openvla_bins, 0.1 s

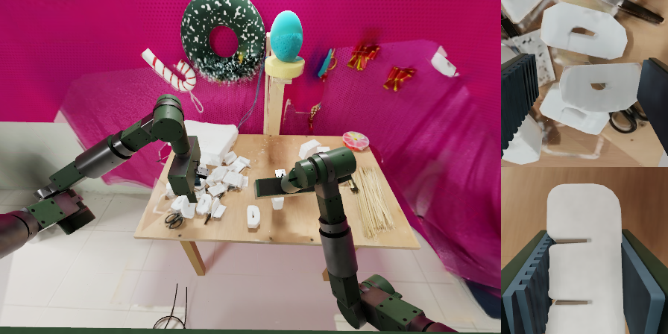R 82 80 664, -6 24 97, 99 -8 8, 28. L -169 72 654, 1 70 71, 0 71 -70, 56. Base. Head 0 46. Camera 608, 0 -70 -72

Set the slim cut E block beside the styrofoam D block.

125 139 124 128 132 131 70 128 128 128 128 128 128 167 128 128 128 128 128
